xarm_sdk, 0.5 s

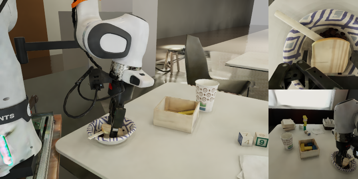R 267 63 22, -24 -2 -97, 9 99 -4, 79. Camera 172 -532 376, 26 90 -34, 96 -27 0
arm.set_servo_cartesian([267.0, 63.1, 21.7, -177.6, -13.9, 174.2])
arm.set_gripper_position(764)

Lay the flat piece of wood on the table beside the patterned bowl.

arm.set_servo_cartesian([267.0, 63.0, 21.5, -177.6, -13.9, 174.2])
arm.set_gripper_position(331)
